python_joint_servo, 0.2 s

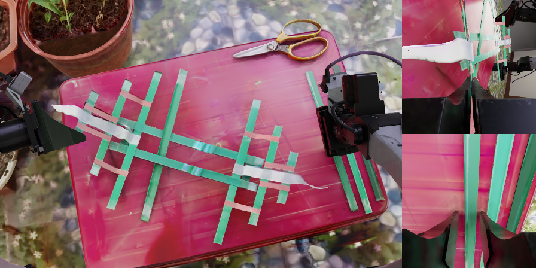R joints 6 96 50 -25 -3 -7, 308 -276 17, 32 8 -94, 23 -97 0, 28. L joints 19 102 50 -23 73 5, 309 244 99, 38 -88 -29, -22 -39 89, 2. Camera 31 8 1036, 28 0 -96, -1 -100 0
right.servo_j([0.098, 1.680, 0.877, -0.429, -0.050, -0.124])
right.gripper.move(0.028)
left.servo_j([0.326, 1.783, 0.874, -0.407, 1.266, 0.094])
left.gripper.move(0.002)

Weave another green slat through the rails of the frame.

right.servo_j([0.099, 1.693, 0.876, -0.427, -0.042, -0.118])
right.gripper.move(0.024)
left.gripper.move(0.000)
